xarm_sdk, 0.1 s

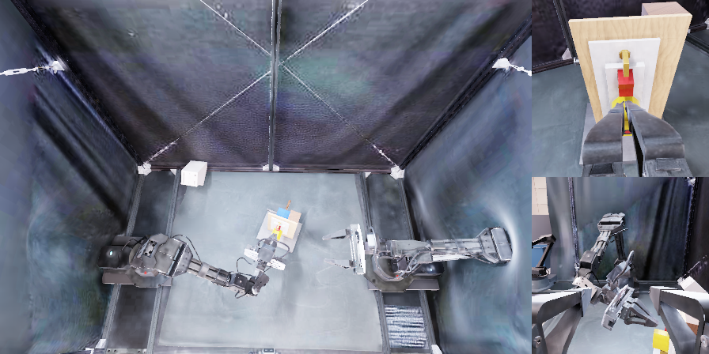R -7 -174 314, -2 100 4, 100 2 1, 58. L 73 -13 157, 90 -35 -25, -36 -93 -1, 0. Camera -219 18 1251, 44 0 -90, 2 -100 1
right.set_servo_cartesian([-6.6, -173.6, 314.2, 8.2, -87.5, -97.1])
right.set_gripper_position(842)
left.set_servo_cartesian([73.5, -13.5, 157.0, -178.8, -75.7, -22.4])
left.set_gripper_position(0)

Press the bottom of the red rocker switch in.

right.set_servo_cartesian([-6.5, -173.6, 313.9, 7.8, -87.5, -96.6])
right.set_gripper_position(850)
left.set_servo_cartesian([85.7, -21.2, 165.7, -181.7, -75.9, -19.5])
